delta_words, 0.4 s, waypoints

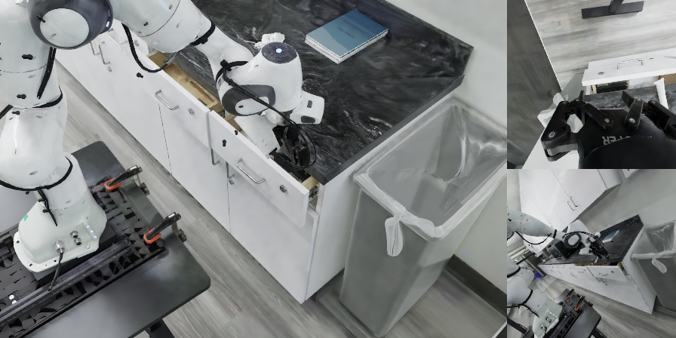R 90 965 863, 11 99 6, -52 1 85, 87. Camera 1008, 0 76 65, 100 0 0

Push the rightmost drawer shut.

R left 84 down 97 near 5 tipnear 2 ccw 6 tipleft 3 open 1
